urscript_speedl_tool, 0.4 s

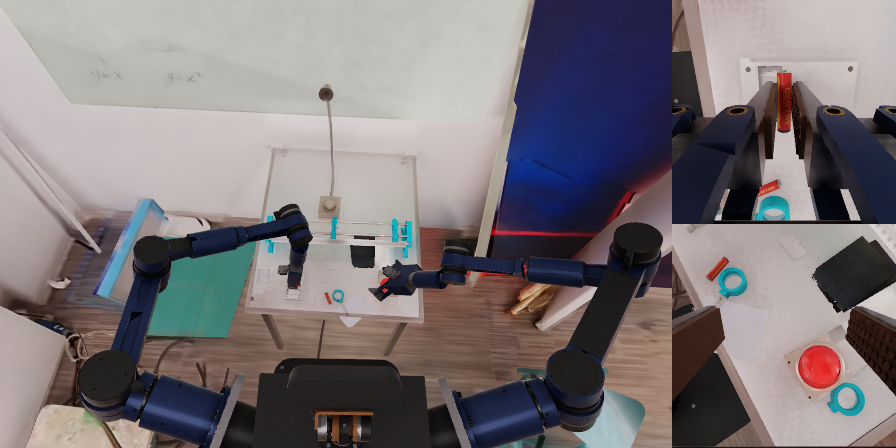R 145 1211 489, -47 82 32, 56 0 83, 75. L -127 1277 504, -14 99 1, 8 0 100, 10. Camera 1334, 1 87 50, 100 -1 0

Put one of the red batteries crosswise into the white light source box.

speedl(in_tool([0.000, 0.000, 0.000, 0.00, 0.00, 0.00]), a=5) # right
rq_move(1) # right
speedl(in_tool([0.000, -0.018, 0.039, 0.00, 0.00, 0.00]), a=5) # left
rq_move(241) # left
